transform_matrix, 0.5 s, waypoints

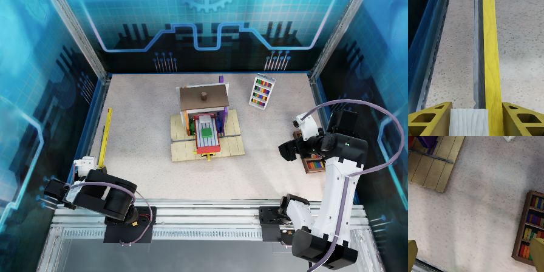R 200 -304 252, 52 24 -82, 42 -91 0, 92. L 184 462 69, 85 4 -52, -2 -99 -11, 38. Camera -152 -7 942, 48 2 -88, 0 -100 -2
right matrix: 0.744 0.420 0.519 0.200 0.345 -0.907 0.240 -0.304 0.572 0.001 -0.820 0.252; gripper: 0.092
left matrix: 0.521 -0.023 0.853 0.184 -0.102 -0.994 0.036 0.462 0.847 -0.106 -0.520 0.069; gripper: 0.038

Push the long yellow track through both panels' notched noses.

right matrix: 0.686 0.487 0.541 0.210 0.429 -0.871 0.241 -0.301 0.588 0.067 -0.806 0.253; gripper: 0.093
left matrix: 0.193 -0.206 0.959 0.200 -0.656 -0.754 -0.030 0.422 0.730 -0.623 -0.281 0.125; gripper: 0.000
